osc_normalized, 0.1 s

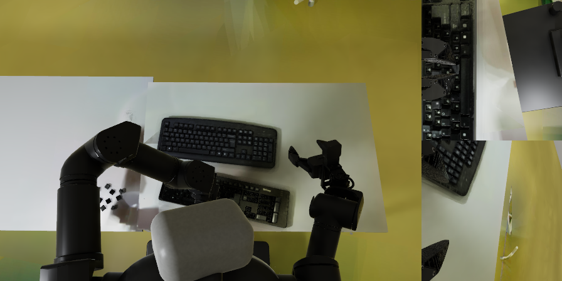R 479 -343 121, 77 21 -59, 25 -97 -2, 92. L 290 1 39, 0 1 -100, 21 98 1, 14. Camera 69 -24 1301, 33 1 -94, 1 -100 -1

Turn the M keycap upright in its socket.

[0.000, 0.000, 0.000, 0.000, 0.000, 0.000, -1.00, -0.002, 0.004, -0.005, 0.000, 0.000, 0.000, 1.00]
